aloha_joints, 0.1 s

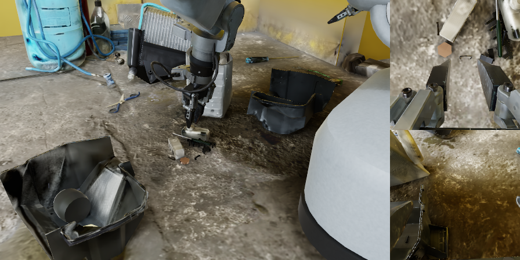R joints -129 58 68 112 39 -7 -25, 260 -460 287, 79 13 -60, 15 -99 -2, 101. L joints 25 -49 54 -99 -113 18 -62, 364 127 111, 21 -1 -98, 0 -100 1, 28. Camera -142 735 527, 55 -68 -48, -77 -64 0
[0.436, -0.853, 0.934, -1.726, -1.976, 0.319, -1.085, 0.27, -2.260, 1.006, 1.186, 1.947, 0.674, -0.116, -0.441, 1.00]

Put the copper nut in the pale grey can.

[0.440, -0.841, 0.940, -1.700, -1.963, 0.326, -1.057, 0.29, -2.260, 1.006, 1.186, 1.947, 0.674, -0.116, -0.441, 1.00]
